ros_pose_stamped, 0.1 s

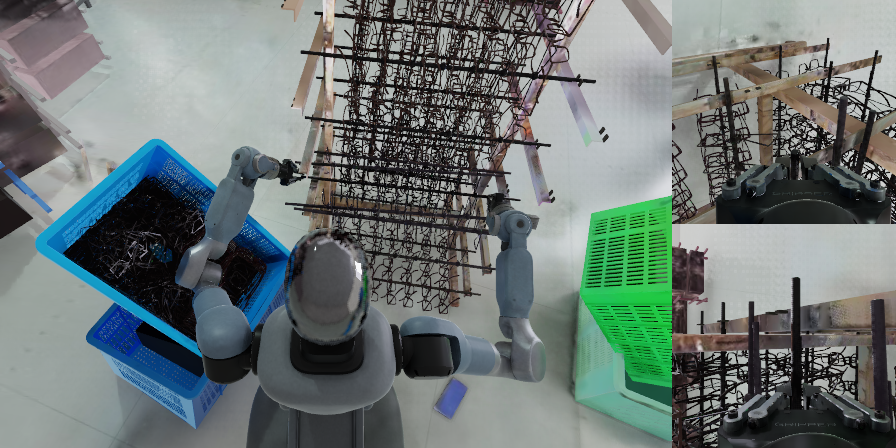R 590 -580 707, 82 -19 -55, -55 7 -84, 13. L 687 98 699, 48 -49 -73, 79 -11 60, 13. Camera -199 -2 1676, 57 -2 -82, 0 -100 2
right_pose: {position: {x: 0.5903, y: -0.5804, z: 0.7067}, orientation: {x: -0.567, y: 0.672, z: -0.380, w: 0.286}}
right_gripper: {position: 0.0127}
left_pose: {position: {x: 0.6874, y: 0.0982, z: 0.6989}, orientation: {x: 0.745, y: 0.557, z: 0.051, w: 0.364}}
left_gripper: {position: 0.0129}

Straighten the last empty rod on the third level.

right_pose: {position: {x: 0.5891, y: -0.5807, z: 0.7004}, orientation: {x: -0.568, y: 0.677, z: -0.375, w: 0.279}}
right_gripper: {position: 0.0000}
left_pose: {position: {x: 0.6886, y: 0.0966, z: 0.6977}, orientation: {x: 0.747, y: 0.561, z: 0.044, w: 0.354}}
left_gripper: {position: 0.0000}
